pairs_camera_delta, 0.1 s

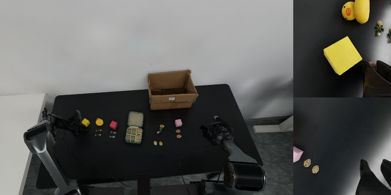R 340 223 948, 19 40 90, 65 63 -42, 26. L -384 203 1099, 56 38 74, 43 63 -65, 13. Camera 1050, 1 -55 -83

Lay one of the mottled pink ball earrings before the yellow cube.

R: position x=+0 y=+0 z=+0 rotation rx=-0.1 ry=+0.0 rz=+0.1 grip=-1 | L: position x=-1 y=+1 z=+1 rotation rx=+0.0 ry=-0.4 rz=-0.8 grip=+15
